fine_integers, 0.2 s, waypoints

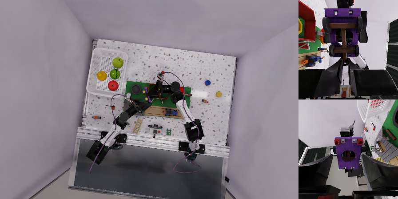R 350 72 210, -14 99 -5, -7 -7 -100, 86. L 289 62 212, 72 -70 -1, 8 6 99, 14. Camera 274 52 1429, 4 1 -100, 13 -99 -1
35040,7223,20957,-16276,-507,1691,8559,28944,6167,21206,14519,7010,5428,1397

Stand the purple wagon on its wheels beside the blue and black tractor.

35056,7397,20856,-16250,-471,1628,8592,28944,6167,21208,14519,7009,5428,0
